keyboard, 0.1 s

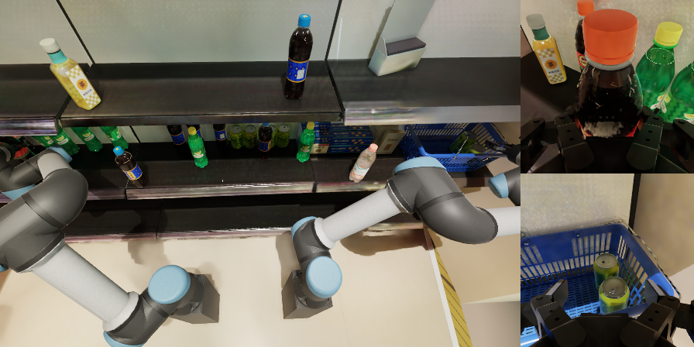R 980 734 660, 22 50 84, 97 0 -26, 85. L -988 774 650, -46 57 68, 83 0 56, 59. Camera 960, 1 82 57, 100 -2 0

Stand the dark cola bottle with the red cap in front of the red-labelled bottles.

L> a23 f5 s4 q1 x40
